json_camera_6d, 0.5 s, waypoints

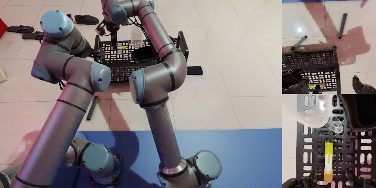R -158 -302 1059, -2 56 83, 8 83 -56, 65. L -223 -159 773, 3 10 99, -100 -3 3, 87. Camera 985, 0 -56 -83
{"right": {"position": [-0.158, -0.302, 1.059], "rotation": [0.997, -0.056, 0.059, 0.080, 0.827, -0.556], "gripper": 0.065}, "left": {"position": [-0.223, -0.159, 0.773], "rotation": [-0.028, 0.995, -0.096, -0.999, -0.026, 0.028], "gripper": 0.087}}

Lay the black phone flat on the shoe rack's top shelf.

{"right": {"position": [-0.101, -0.305, 0.916], "rotation": [0.948, -0.198, 0.250, 0.302, 0.810, -0.503], "gripper": 0.088}, "left": {"position": [-0.223, -0.159, 0.773], "rotation": [-0.028, 0.995, -0.096, -0.999, -0.026, 0.028], "gripper": 0.088}}
